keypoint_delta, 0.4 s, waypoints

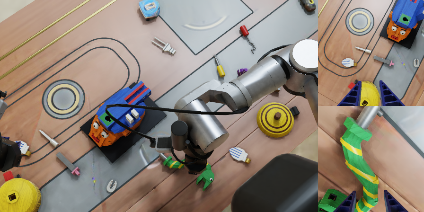R 102 1177 270, -1 100 -8, 12 8 99, 38. L -308 896 246, 17 86 47, 94 1 -35, 26. Camera 1201, 0 94 34, 100 0 0

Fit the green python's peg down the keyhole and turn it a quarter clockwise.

R500508501504502534496496459 L500500500495500502504500498
